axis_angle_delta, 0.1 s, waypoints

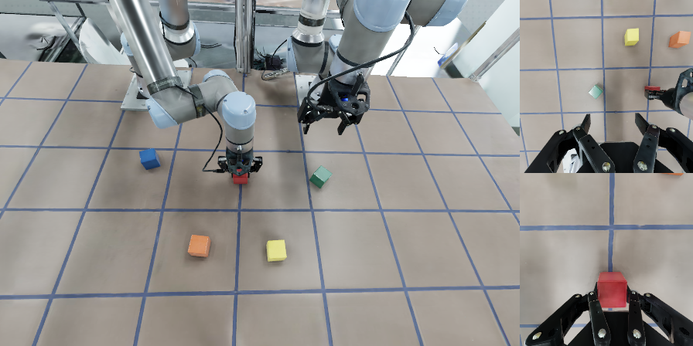R 430 -2 27, 0 -1 -100, 1 -100 1, 50. L 427 215 254, 0 0 -100, 1 -100 0, 87. Camera 814 18 707, -50 6 -87, 2 100 6

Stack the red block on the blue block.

right position: -0.3 -1.5 5.5; rotation: 0.05 0.31 0.95 0.5; gripper: 3.8
left position: 0.0 -0.1 0.0; rotation: 0.32 0.15 0.94 0.2; gripper: 8.7
